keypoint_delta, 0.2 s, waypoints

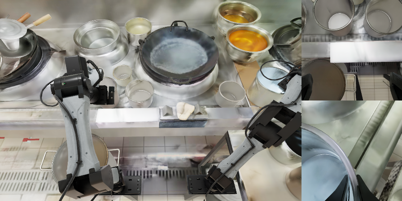R 648 663 484, 51 80 31, 51 1 -86, 11. L -217 550 385, 0 88 47, 100 0 0, 98. Camera 859, -2 83 56, 100 3 0

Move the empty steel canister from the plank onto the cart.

R499479499507500488495499507
